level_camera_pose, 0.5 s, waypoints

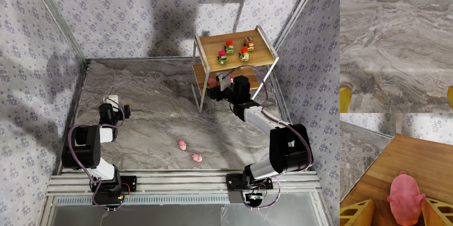R 189 778 571, -50 40 77, 84 1 54, 49. L -299 890 526, -5 49 87, 100 2 5, 93. Camera 951, -2 88 48, 100 2 0
R547694393450540577584501554049 L425723381495549587600502505093

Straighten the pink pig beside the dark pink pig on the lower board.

R547694397453540578586501551050 L425722381495549587600502505093
